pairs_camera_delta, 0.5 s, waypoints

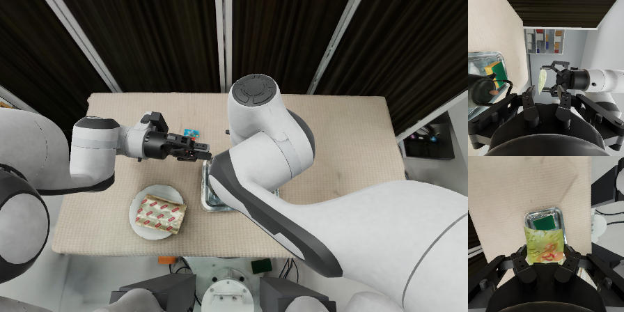R 41 16 696, 3 36 93, -15 92 -35, 77. L -80 -10 692, 99 14 -6, 0 -37 -93, 50. Camera 876, 0 -37 -93

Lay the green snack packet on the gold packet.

R: position x=-9 y=-9 z=-10 rotation rx=-0.4 ry=-1.5 rz=+0.7 | L: position x=+1 y=+1 z=+1 rotation rx=-0.1 ry=+0.1 rz=+0.0 grip=-1
